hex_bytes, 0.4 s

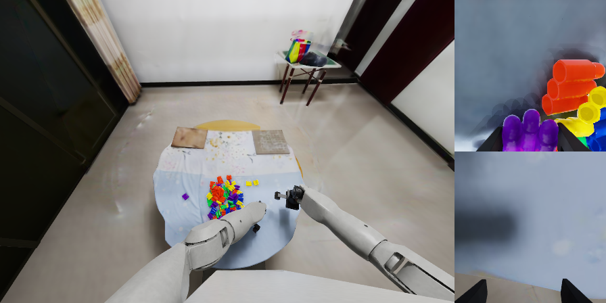R 391 938 291, 7 100 7, 25 -9 96, 52. L 88 1033 215, -42 90 -7, -71 -38 -59, 37. Base. Camera 1059, 0 80 60, 100 0 0

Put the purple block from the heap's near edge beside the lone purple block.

80080080080080080067680289D6228BD6E0754A4C800800800
